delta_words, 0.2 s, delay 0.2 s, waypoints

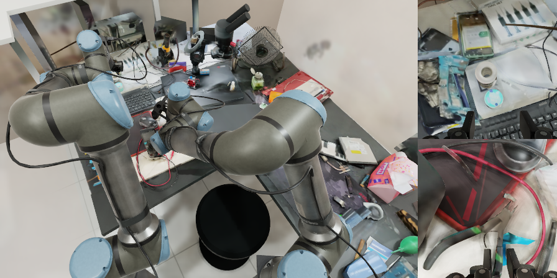R -145 944 656, -19 98 8, 39 0 92, 20. L -429 800 905, -10 86 49, 98 0 20, 52. Camera 965, 1 83 56, 100 -2 0

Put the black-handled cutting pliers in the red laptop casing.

R left 1 down 3 tipaway 0 close 1 L away 1 tipaway 0 open 1
